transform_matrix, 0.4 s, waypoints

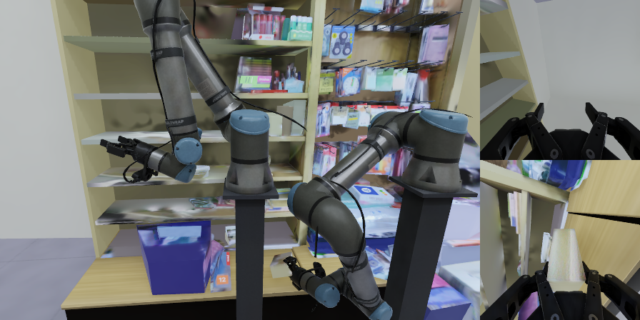R 265 87 94, 90 27 -33, -27 -24 -93, 64. L 137 779 740, 19 93 33, -98 19 3, 87. Camera -716 333 887, 97 -2 -25, -2 -100 0
right matrix: 0.330 -0.270 0.904 0.265 -0.932 -0.244 0.267 0.087 0.148 -0.931 -0.332 0.094; gripper: 0.064
left matrix: 0.031 -0.981 0.191 0.137 0.327 0.191 0.926 0.779 -0.944 0.033 0.327 0.740; gripper: 0.087

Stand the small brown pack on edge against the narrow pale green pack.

right matrix: 0.331 -0.271 0.904 0.269 -0.932 -0.244 0.269 0.088 0.147 -0.931 -0.333 0.097; gripper: 0.023
left matrix: 0.028 -0.980 0.195 0.137 0.331 0.193 0.924 0.779 -0.943 0.039 0.330 0.740; gripper: 0.088
